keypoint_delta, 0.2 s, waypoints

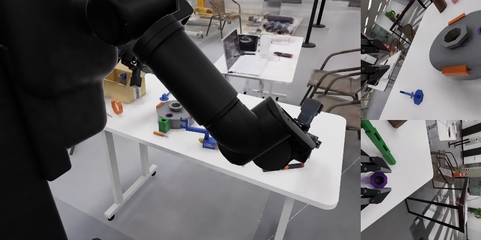R 450 554 761, 66 50 56, 64 1 -76, 32. L -70 464 1169, 71 58 39, -69 46 57, 23. Camera 631, 0 52 85, 100 1 0

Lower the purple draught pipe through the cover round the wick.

R502483499522499476480499525 L500500500503498497497502503
